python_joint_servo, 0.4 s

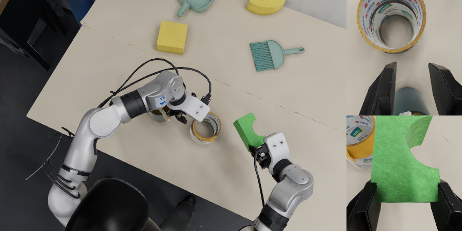R joints -58 -60 11 25 19 38 74, 368 -212 150, 45 62 -64, 80 -60 -3, 41. L joints -114 29 -100 45 -54 22 -73, 345 -7 141, -7 -41 -91, -99 14 2, 31. Camera 134 -65 928, 24 13 -96, 47 -88 0
right.servo_j([-1.006, -1.049, 0.200, 0.445, 0.329, 0.666, 1.300])
right.gripper.move(0.041)
left.servo_j([-1.998, 0.513, -1.745, 0.778, -0.943, 0.378, -1.267])
left.gripper.move(0.031)

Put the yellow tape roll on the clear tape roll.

right.servo_j([-1.145, -0.899, 0.354, 0.186, 0.317, 0.840, 1.287])
right.gripper.move(0.000)
left.servo_j([-1.992, 0.918, -1.779, 0.635, -0.940, 0.324, -1.304])
left.gripper.move(0.032)
